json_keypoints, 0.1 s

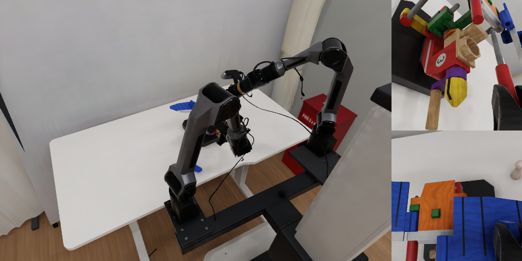R 352 -69 204, 63 20 -75, 5 -98 -21, 8. L 227 1 176, 88 -30 -36, 6 -70 72, 11. Camera -392 449 840, 66 -33 -68, -45 -89 0
{"right": {"points": [276.7, -92.9, 294.6, 351.3, -55.8, 207.1, 352.7, -82.9, 201.2]}, "left": {"points": [121.2, 37.3, 219.4, 228.2, -9.5, 187.5, 226.4, 12.2, 165.1]}}

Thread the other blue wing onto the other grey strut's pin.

{"right": {"points": [281.2, -93.3, 296.3, 356.1, -60.3, 207.9, 357.2, -79.9, 203.9]}, "left": {"points": [121.2, 37.1, 219.7, 227.8, -5.6, 183.6, 226.7, 8.3, 169.3]}}
